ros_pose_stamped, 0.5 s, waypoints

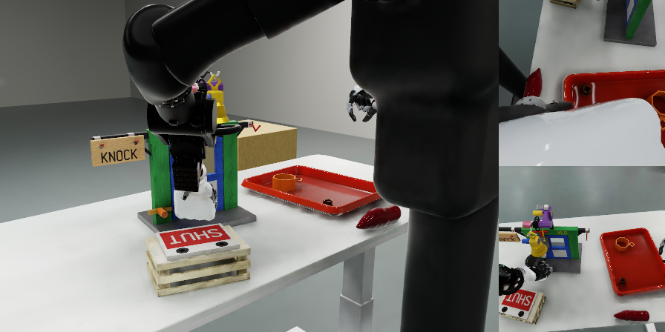R 350 -262 216, -1 65 -76, 100 1 0, 22, tips -29 106 192, -37 160 215, -42 112 160, -63 117 152, -84 123 145. L 483 160 90, 93 -37 0, 0 1 -100, 20, tips 23 121 188, 24 179 198, 32 129 148, 54 134 141, 75 138 136. Camera -334 658 391, 74 -62 -25, -64 -77 0
right_pose: {position: {x: 0.3498, y: -0.2615, z: 0.2158}, orientation: {x: -0.658, y: -0.669, z: -0.244, w: 0.244}}
right_gripper: {position: 0.0223}
right_thumb: {thumb_x: -0.0290, thumb_y: 0.1065, thumb_z: 0.1920}
right_index: {index_x: -0.0371, index_y: 0.1602, index_z: 0.2148}
right_middle: {middle_x: -0.0422, middle_y: 0.1124, middle_z: 0.1604}
right_ring: {ring_x: -0.0630, ring_y: 0.1172, ring_z: 0.1521}
right_little: {little_x: -0.0838, little_y: 0.1226, little_z: 0.1451}
left_pose: {position: {x: 0.4832, y: 0.1601, z: 0.0901}, orientation: {x: -0.395, y: 0.587, z: -0.583, w: 0.400}}
left_gripper: {position: 0.0197}
left_thumb: {thumb_x: 0.0226, thumb_y: 0.1214, thumb_z: 0.1883}
left_index: {index_x: 0.0239, index_y: 0.1787, index_z: 0.1980}
left_middle: {middle_x: 0.0322, middle_y: 0.1292, middle_z: 0.1476}
left_ring: {ring_x: 0.0539, ring_y: 0.1339, ring_z: 0.1415}
left_little: {little_x: 0.0753, little_y: 0.1378, little_z: 0.1357}

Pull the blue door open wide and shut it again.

right_pose: {position: {x: 0.3497, y: -0.2614, z: 0.2155}, orientation: {x: -0.658, y: -0.669, z: -0.244, w: 0.244}}
right_gripper: {position: 0.0262}
right_thumb: {thumb_x: -0.0290, thumb_y: 0.1073, thumb_z: 0.1918}
right_index: {index_x: -0.0372, index_y: 0.1600, index_z: 0.2148}
left_pose: {position: {x: 0.4650, y: 0.1557, z: 0.0859}, orientation: {x: -0.395, y: 0.587, z: -0.583, w: 0.399}}
left_gripper: {position: 0.0117}
